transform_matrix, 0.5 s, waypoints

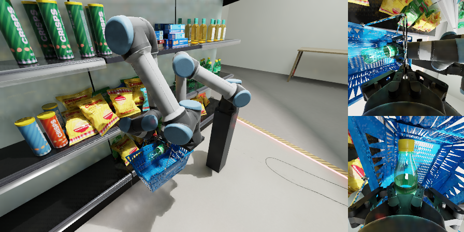R 234 257 419, -1 37 -93, -100 -8 -2, 55. L 198 302 573, -7 -71 -71, -6 -70 71, 6. Camera -398 804 1207, 58 -63 -51, -74 -68 0
right matrix: 0.078 -0.997 -0.012 0.234 -0.928 -0.077 0.365 0.257 -0.365 -0.017 -0.931 0.419; gripper: 0.055
left matrix: 0.996 -0.055 -0.066 0.198 -0.086 -0.703 -0.706 0.302 -0.007 0.709 -0.705 0.573; gripper: 0.006

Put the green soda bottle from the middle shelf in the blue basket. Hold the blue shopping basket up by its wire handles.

right matrix: -0.074 -0.997 0.003 0.213 -0.964 0.072 0.255 0.275 -0.255 0.016 -0.967 0.298; gripper: 0.015
left matrix: 0.997 -0.057 -0.057 0.198 -0.081 -0.703 -0.707 0.302 0.001 0.709 -0.705 0.573; gripper: 0.000
